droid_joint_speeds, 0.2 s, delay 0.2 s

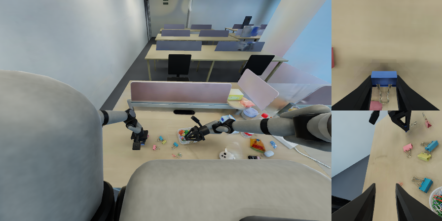R joints -45 45 -84 -73 62 -5 -66, 374 -72 138, -25 91 -32, 78 0 -62, 26. L joints -47 39 -77 -67 -68 -49 -30, 393 225 37, -15 -2 -99, -2 100 -2, 31. Torso joints 698. Base. Camera 63 60 689, 71 0 -71, 0 -100 0

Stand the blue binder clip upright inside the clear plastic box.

[-0.21, -0.30, 0.14, 0.35, 0.16, 0.92, -0.08, 0.71, -0.14, 0.06, -0.24, -0.59, -0.38, 0.33, 0.00, 0.71, 0.000, 0.000, 0.000, 0.00]
